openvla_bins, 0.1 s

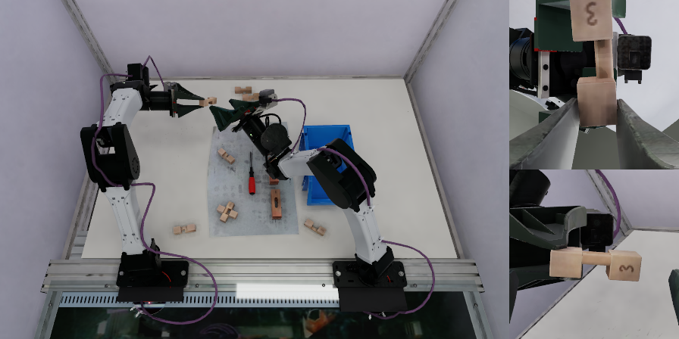R -88 -189 925, -60 -80 4, 54 -37 75, 86. L -160 -199 939, 97 -6 24, 7 -88 -47, 19. Camera 948, -2 -48 -88

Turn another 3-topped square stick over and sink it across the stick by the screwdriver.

123 126 130 125 125 128 253 128 128 128 128 128 128 0
